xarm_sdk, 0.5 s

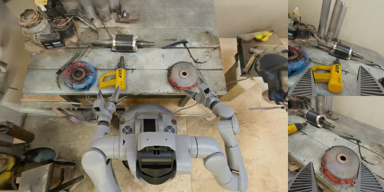R 399 -258 187, 73 31 -61, 50 -85 17, 119. L 358 254 211, 94 -2 -35, 11 -94 33, 119. Camera -38 45 1283, 31 0 -95, 0 -100 0
right.set_servo_cartesian([398.7, -258.0, 187.3, 164.7, -50.7, 42.2])
right.set_gripper_position(840)
left.set_servo_cartesian([357.6, 253.7, 211.3, 137.1, -61.3, 45.7])
left.set_gripper_position(844)

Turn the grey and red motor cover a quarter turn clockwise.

right.set_servo_cartesian([431.6, -264.8, 174.0, 164.7, -37.4, 60.8])
left.set_gripper_position(842)
